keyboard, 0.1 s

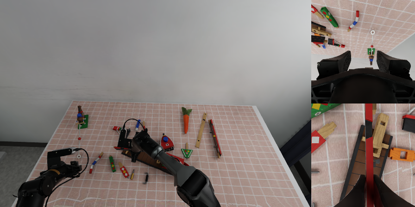R -117 782 437, -24 92 31, 9 -30 95, 7. L -368 681 306, -9 76 65, -99 2 -16, 54. Camera 890, 0 71 70, 100 0 0

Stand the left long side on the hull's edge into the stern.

R> a1 f9 k3 e3 j1 x7 L> f1
